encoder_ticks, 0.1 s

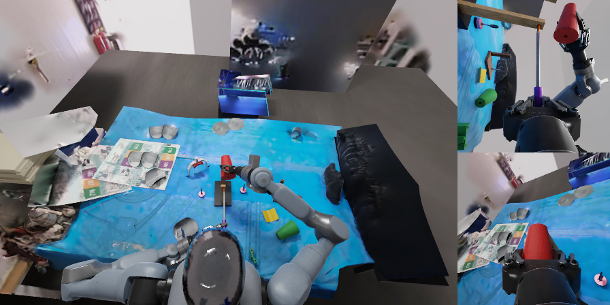R joints 9 47 -27 111 136 -29 57, 566 5 329, 57 54 -61, 28 -84 -47, 68. L joints 57 -26 31 -122 -126 3 38, 294 -16 224, 47 -86 21, -1 23 97, 19. Camera -56 -20 1242, 62 1 -79, 6 -100 3
2154,2588,1738,3309,3592,1713,2696,68,2694,1758,2405,661,613,2082,2478,19

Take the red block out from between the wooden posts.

2121,2510,1727,3331,3461,1667,2504,57,2694,1758,2405,661,613,2082,2478,6
